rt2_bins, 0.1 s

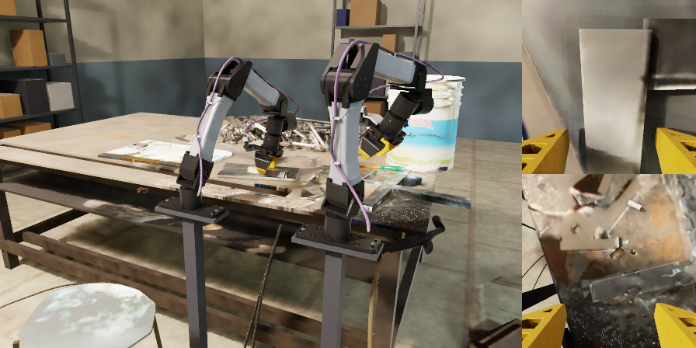R 246 -239 164, 13 46 -88, 95 -31 -2, 62. L 368 159 31, -3 18 -98, 100 1 -3, 58. Camera -888 -466 454, 85 44 -30, 46 -89 0

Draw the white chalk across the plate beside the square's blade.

0 128 128 128 128 128 128 85 128 128 131 128 128 128 93
